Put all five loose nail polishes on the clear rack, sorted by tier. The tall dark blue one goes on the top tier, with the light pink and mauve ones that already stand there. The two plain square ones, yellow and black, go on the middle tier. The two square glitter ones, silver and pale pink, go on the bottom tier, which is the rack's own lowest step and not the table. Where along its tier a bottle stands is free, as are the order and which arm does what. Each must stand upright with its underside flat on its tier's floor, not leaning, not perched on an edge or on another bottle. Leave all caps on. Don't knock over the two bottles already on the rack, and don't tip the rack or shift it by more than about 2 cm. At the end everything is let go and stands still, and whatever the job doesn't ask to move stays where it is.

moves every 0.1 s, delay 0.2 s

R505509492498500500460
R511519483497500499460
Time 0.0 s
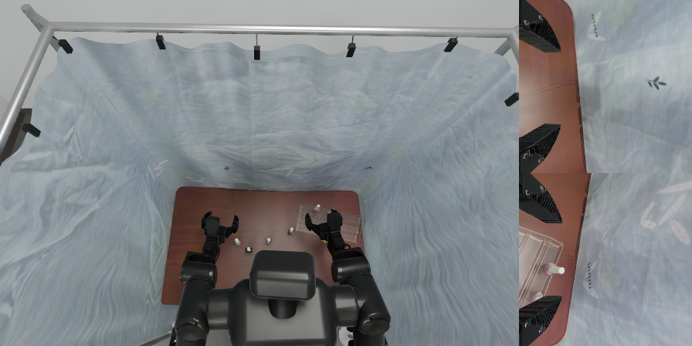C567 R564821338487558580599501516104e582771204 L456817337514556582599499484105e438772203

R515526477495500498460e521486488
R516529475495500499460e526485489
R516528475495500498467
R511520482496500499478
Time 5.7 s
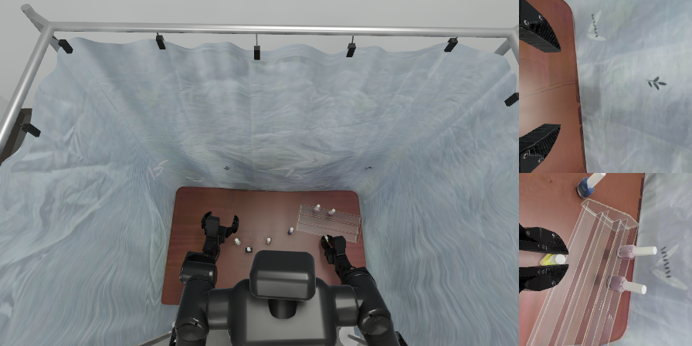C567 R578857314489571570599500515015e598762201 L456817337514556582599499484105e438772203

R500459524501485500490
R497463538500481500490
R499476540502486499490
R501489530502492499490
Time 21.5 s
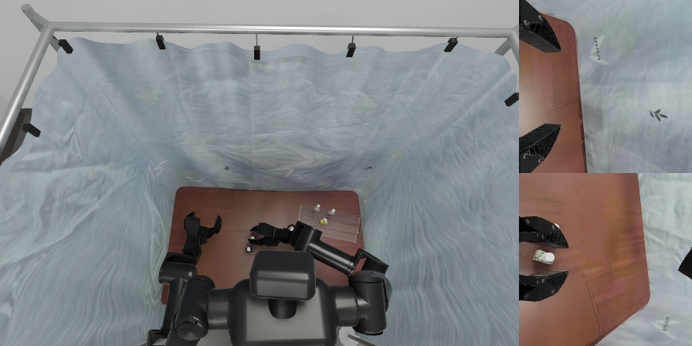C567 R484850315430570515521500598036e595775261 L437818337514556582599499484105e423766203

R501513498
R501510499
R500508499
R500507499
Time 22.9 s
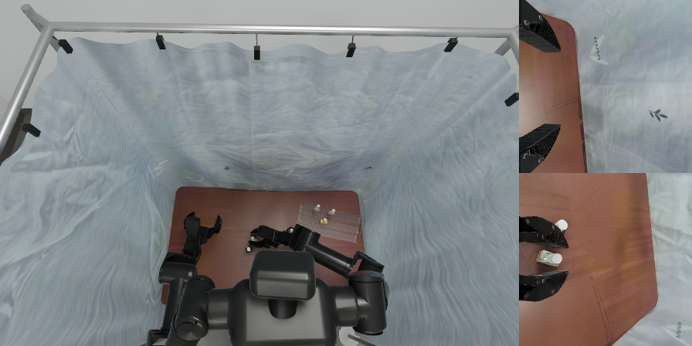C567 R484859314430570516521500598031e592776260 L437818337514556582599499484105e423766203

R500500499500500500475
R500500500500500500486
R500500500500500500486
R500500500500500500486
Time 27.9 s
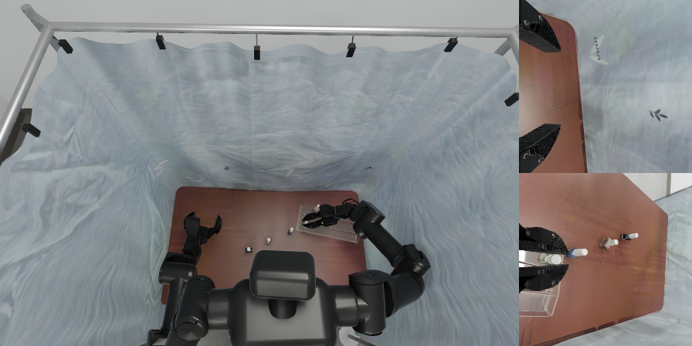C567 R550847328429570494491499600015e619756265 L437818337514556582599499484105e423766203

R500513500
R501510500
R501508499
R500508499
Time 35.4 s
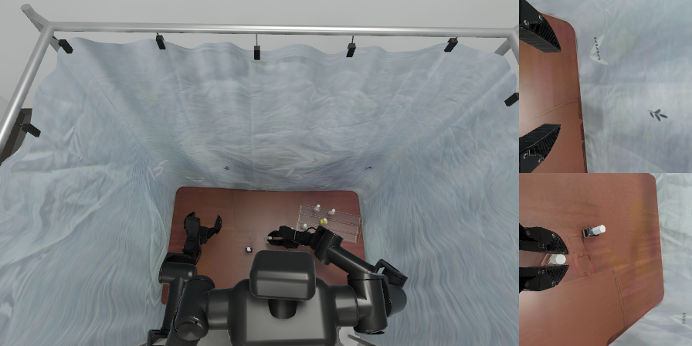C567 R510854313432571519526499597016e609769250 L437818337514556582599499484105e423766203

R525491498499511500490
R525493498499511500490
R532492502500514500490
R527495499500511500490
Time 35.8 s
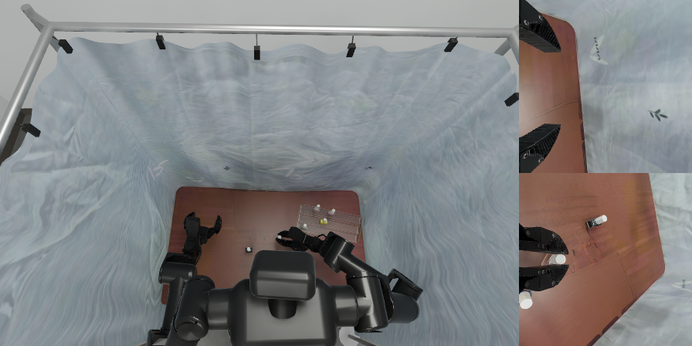C567 R522848314437570533547500588016e617764240 L437818337514556582599499484105e423766203

R526495500500511500490
R531494501499514500490
R527496500500511500490
R526496500500511500490e505491481
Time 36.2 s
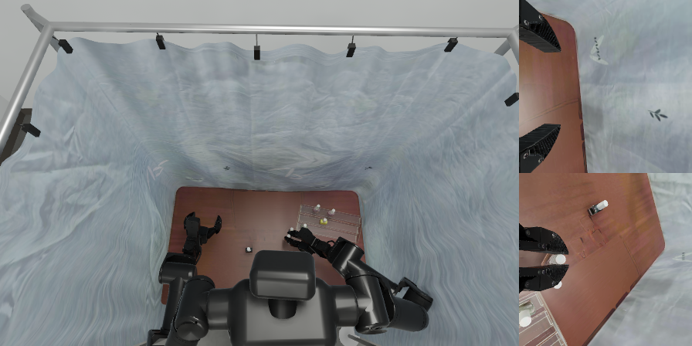C567 R533847315444571543561500580016e621759234 L437818337514556582599499484105e423766203

R532496501499514500490
R527497502500511500490
R527498502500511500490
R532498504500514500490
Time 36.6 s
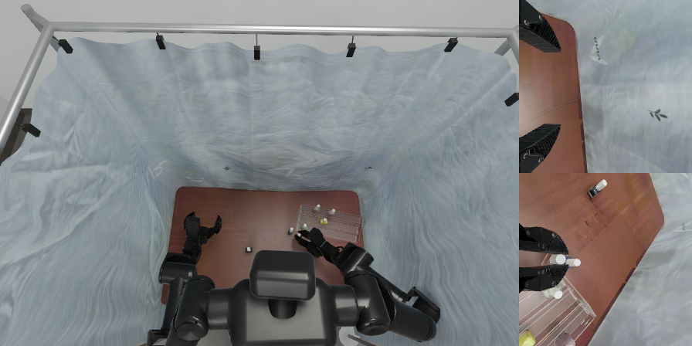C567 R544845315452571552573499569016e623755227 L437818337514556582599499484105e423766203

R527498502500511500490
R526499503499511500490
R532498506500514500490
R526498505500511500490
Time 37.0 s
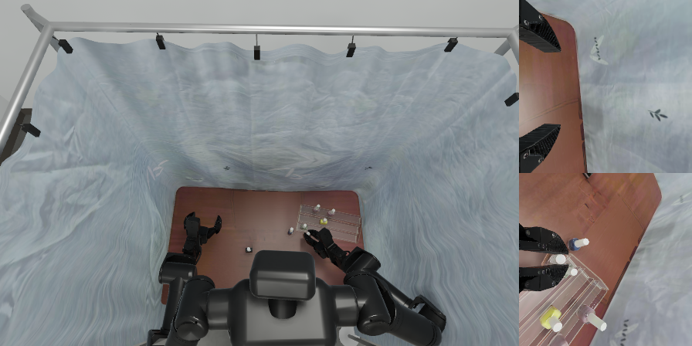C567 R555844317461571559584500555016e624752222 L437818337514556582599499484105e423766203

R525501504499511500490
R527501507500512500490e493502487
R526501506500511500490e493503487
R516501503500507500490
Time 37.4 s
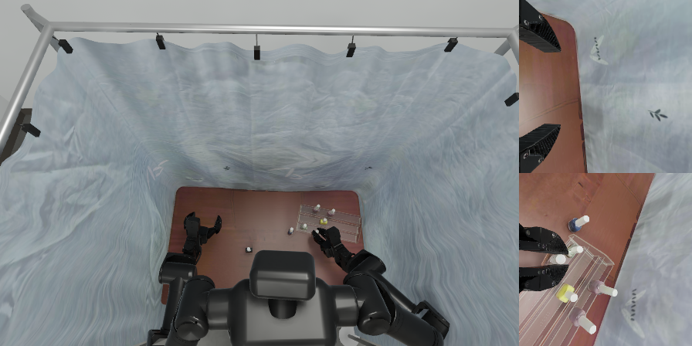C567 R567844320473571566592500538016e623751218 L437818337514556582599499484105e423766203

R513503504500505499490
R512504504500505500490
R512504505500505500490
R510502505500504500490
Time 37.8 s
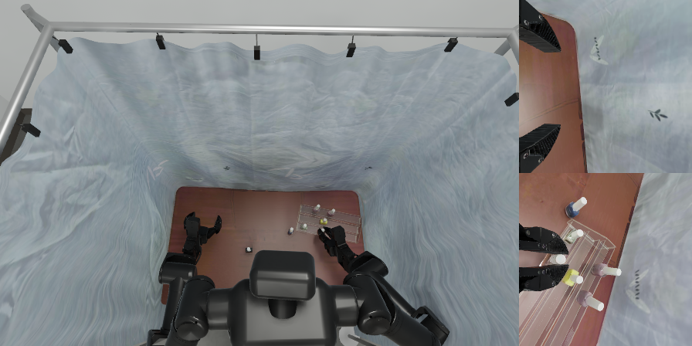C567 R573845321478571567595500531016e621752215 L437818337514556582599499484105e423766203

R509502505500504500490
R509502505500504500490
R508502504500503500490
R508501504500503499490
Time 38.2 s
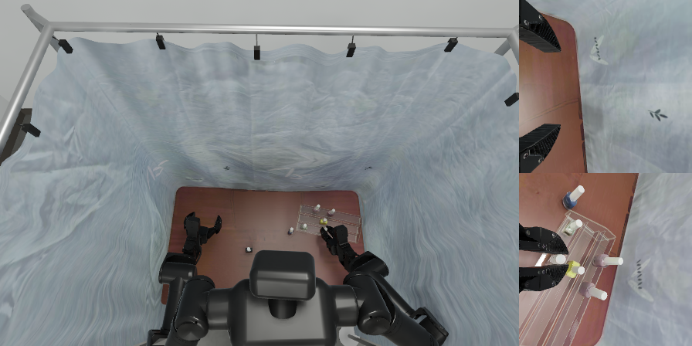C567 R575846323481571568596500526016e620753215 L437818337514556582599499484105e423766203

R506501504
R503501502
R502500501
hold
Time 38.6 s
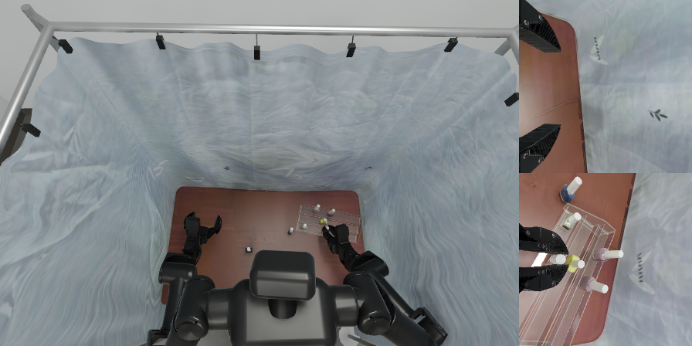C567 R578847324483571568597499524016e620754215 L437818337514556582599499484105e423766203

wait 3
R500508500
R500515501
R500518500
R500514500
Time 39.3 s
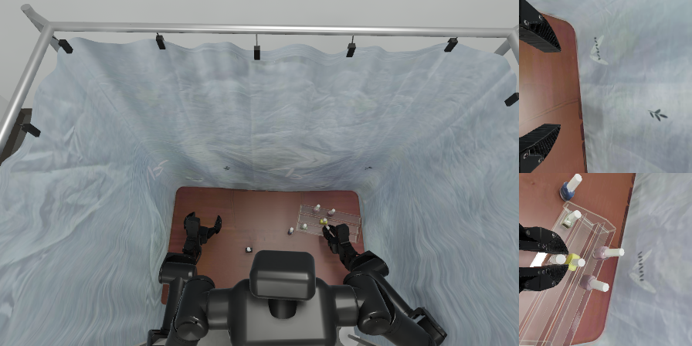C567 R578849324484571568597500524016e619755215 L437818337514556582599499484105e423766203

R499511500
R499509500
R499508501
R500508500
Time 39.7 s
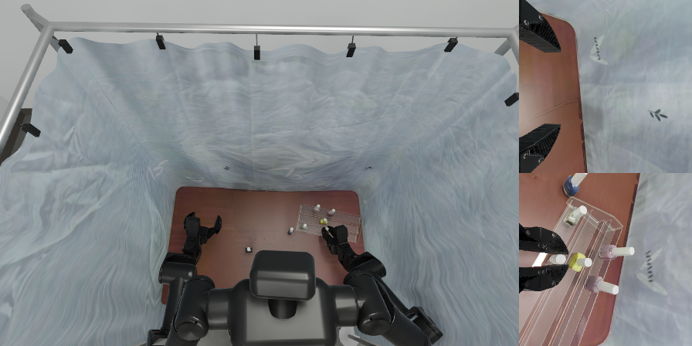C567 R578854324484571568597500524016e617758216 L437818337514556582599499484105e423766203

R499507500
R499507500
R499504500
hold
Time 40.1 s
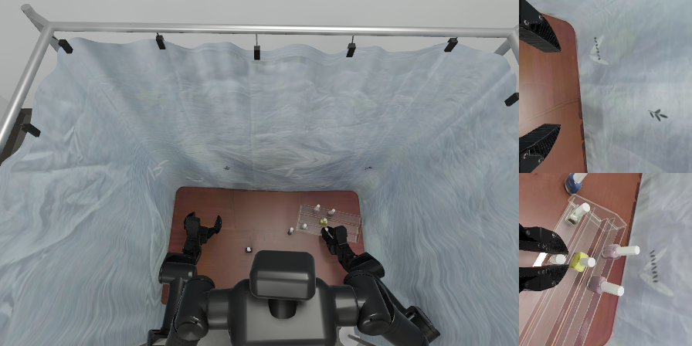C567 R578857324484571568597500524016e616759217 L437818337514556582599499484105e423766203

hold
hold
R499500500500500500522
R499500500500500500522
R500499500500500500519
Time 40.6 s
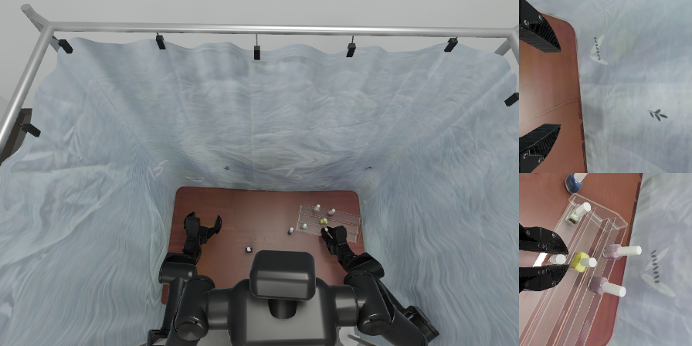C567 R578857324484571568597500524023e615759217 L437818337514556582599499484105e423766203

R500499500500500500508
R500492500
R500484500
R496474499500498500500
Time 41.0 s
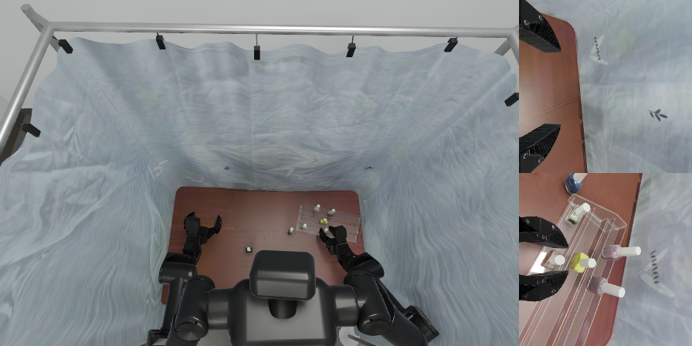C567 R578855324484571569597500524036e617758217 L437818337514556582599499484105e423766203

R491468497500495500500
R479475495501493500500
R470485492500493500500
R466492489499493500500
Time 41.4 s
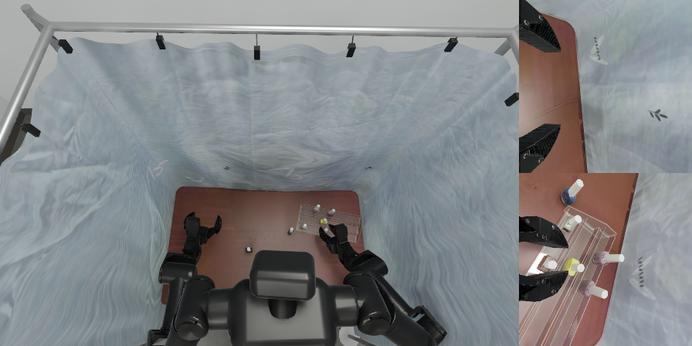C567 R574845324480570568596499529036e620754216 L437818337514556582599499484105e423766203

R465493492500492500500
R464495492500492500500
R464496492500493501500
R464497492500493501500
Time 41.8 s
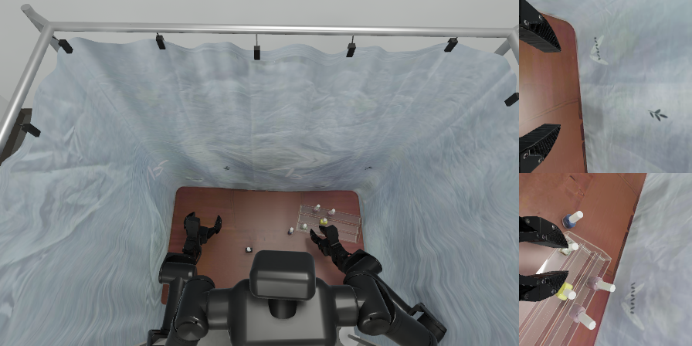C567 R560843320473571565592499539036e620755218 L437818337514556582599499484105e423766203

R464499492500492500500
R464499492500492500500e489512502
R463499492500493501500e487513502
R462499492500493501500
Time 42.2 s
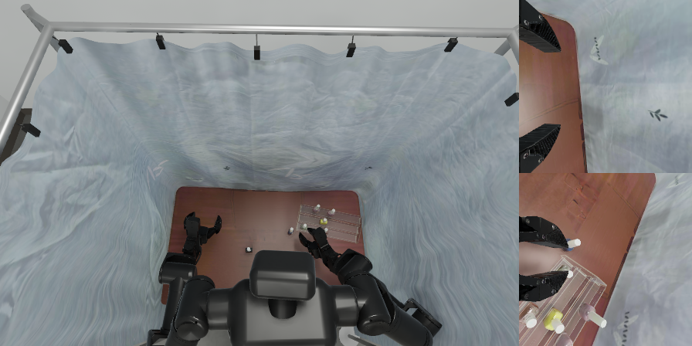C567 R546843317466571562587499549036e617759220 L437818337514556582599499484105e423766203

R463500492500493501500
R463500492500493501500
R463501491500492500500
R464502492500492500500
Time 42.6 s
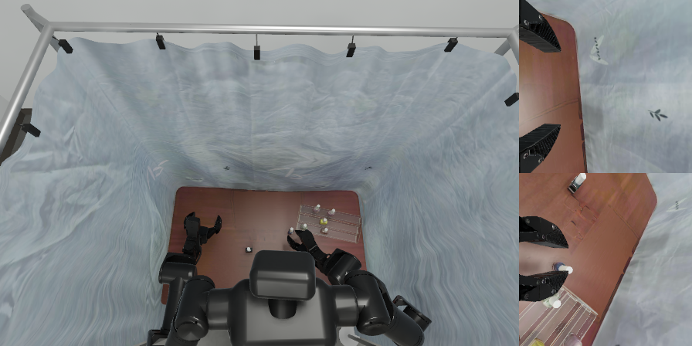C567 R531843314460571558582500557036e612764222 L437818337514556582599499484105e423766203

R464503492500493501500
R464503491500493500500
R465504490500493500500
R464503491500492501500
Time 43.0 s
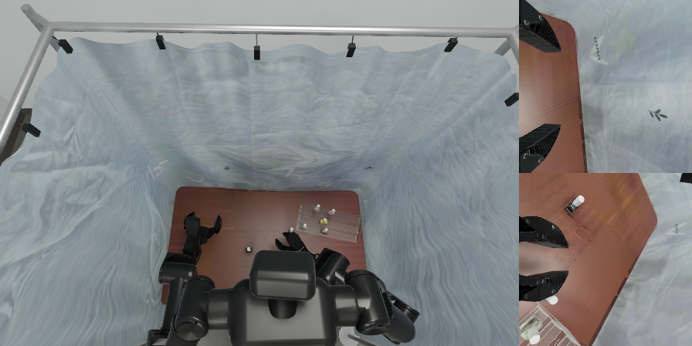C567 R515844310453571553575499566036e606770227 L437818337514556582599499484105e423766203

R465505491499492500500
R465505492500493500500
R464505492500493500500
R465506491499493500500
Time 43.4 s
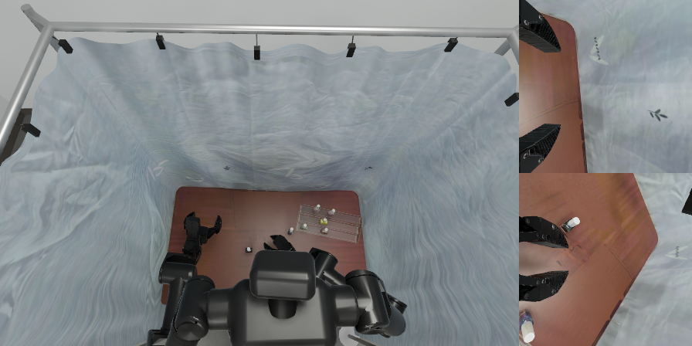C567 R500846307448570548567500574036e600774231 L437818337514556582599499484105e423766203

R468505493500493500500
R480504495500495500500
R485505496500497500500
R486506497500497499500e488505501
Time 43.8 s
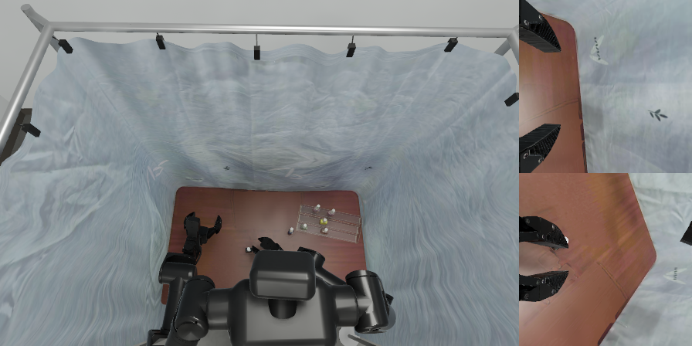C567 R490847304444570544561500579036e594778235 L437818337514556582599499484105e423766203

R484505495500497500500
R488505496
R491505497499498500500
R492503498
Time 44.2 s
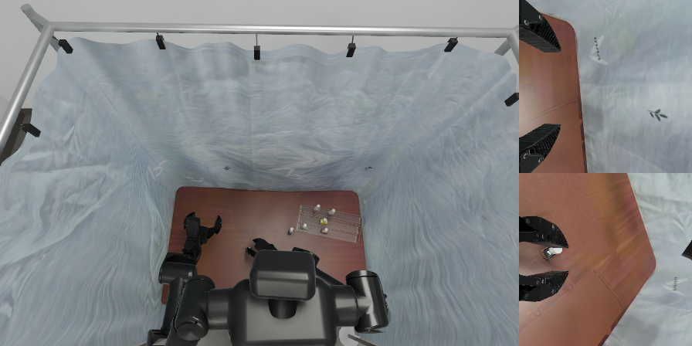C567 R484849303443570542559500581036e590779236 L437818337514556582599499484105e423766203

R493503499500499500500
R494504497500498500500
R494503498
R494502499
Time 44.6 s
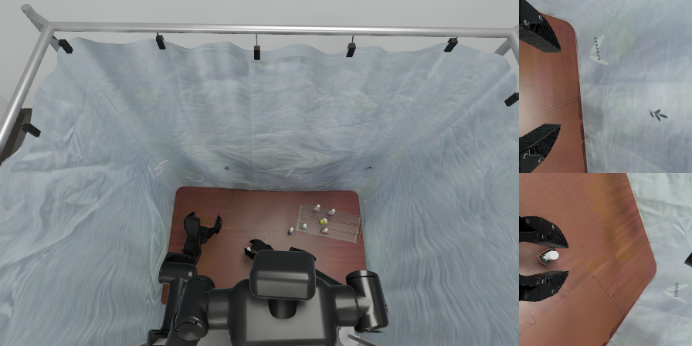C567 R481850302442571540557500582036e588780237 L437818337514556582599499484105e423766203

R496501499
hold
hold
hold
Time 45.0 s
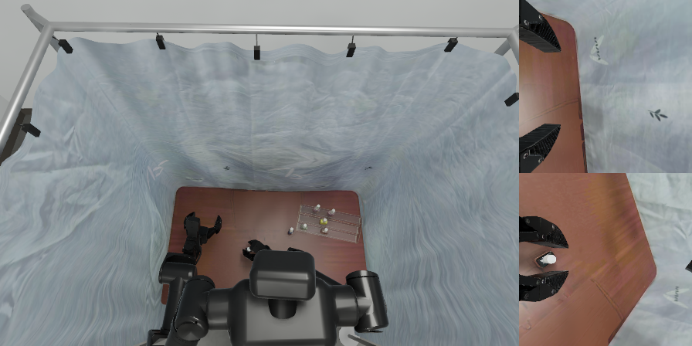C567 R480851302441571540556500583036e587780237 L437818337514556582599499484105e423766203

R500508500
R500514500
R501515498
R501512498
R500509498
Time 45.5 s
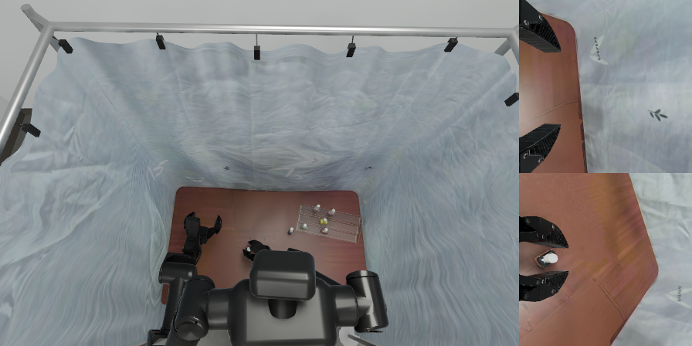C567 R480855302442570540557500582036e586780237 L437818337514556582599499484105e423766203

R500508498
R499507498
R500508499
R500508499
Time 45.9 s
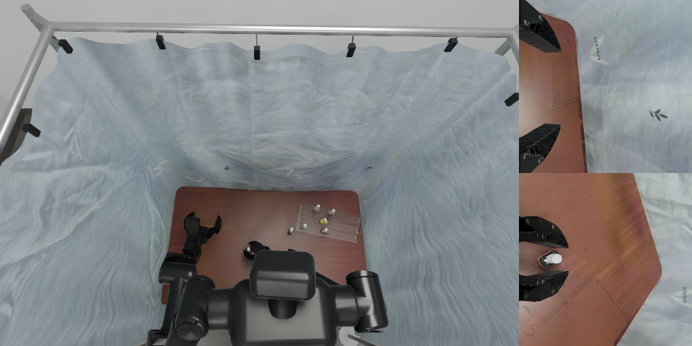C567 R480858302442570540557500582036e586780237 L437818337514556582599499484105e423766203

R500505499
R499502499
hold
hold
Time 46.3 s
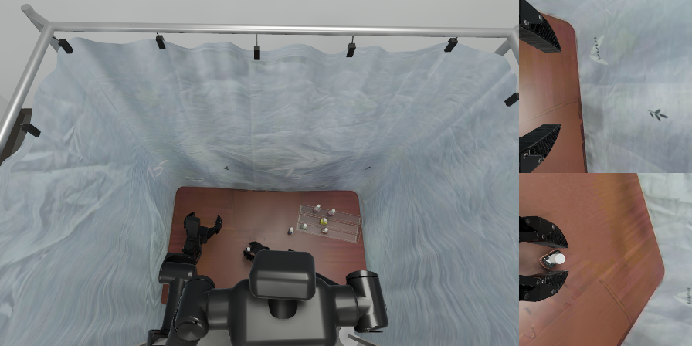C567 R480860302442571540557500582036e585781238 L437818337514556582599499484105e423766203

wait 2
R500500499500499500464
R500500499500499500464
R501500500500500499474
R501500500500500500486
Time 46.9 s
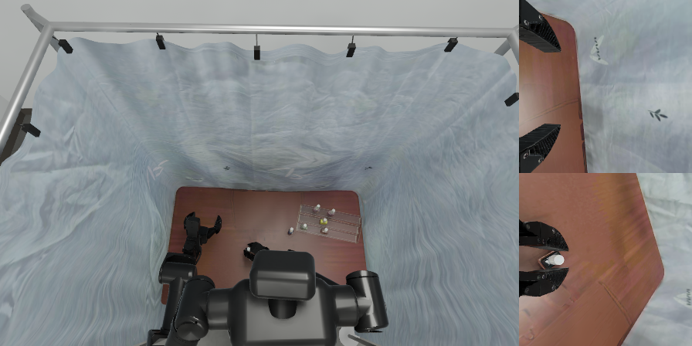C567 R480860301441570540556500583015e585781238 L437818337514556582599499484105e423766203

R500500500500500500486
R501501500500500500486
R504493501
R506485503500502500490
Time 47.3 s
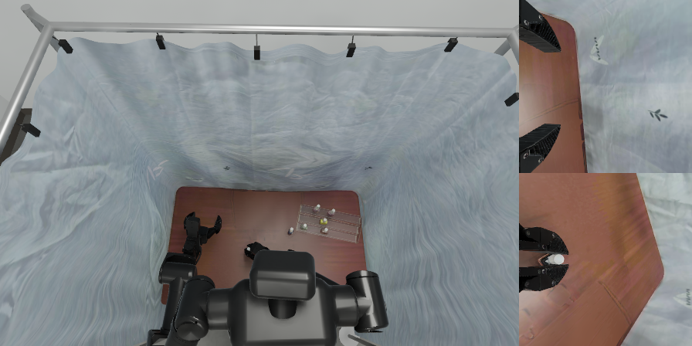C567 R480860302441571540556500583015e586780238 L437818337514556582599499484105e423766203

R515477508500503500490
R524473511500503500490
R536471518500503500490
R541470521500503501490
